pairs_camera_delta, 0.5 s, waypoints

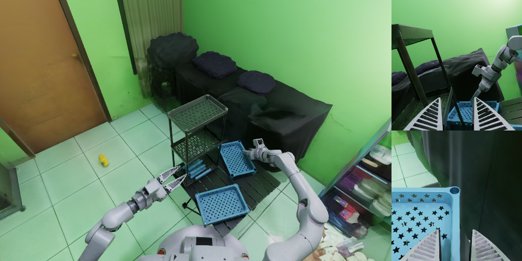R 361 142 1399, -21 -1 98, 96 -17 20, 39. L -70 196 929, 72 -42 56, 64 71 -29, 40. Camera 1187, 2 -70 -72

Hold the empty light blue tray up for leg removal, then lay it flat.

R: position x=-1 y=+22 z=+27 rotation rx=-0.1 ry=+0.0 rz=+0.0 grip=+2 | L: position x=+0 y=+0 z=+0 grip=+2
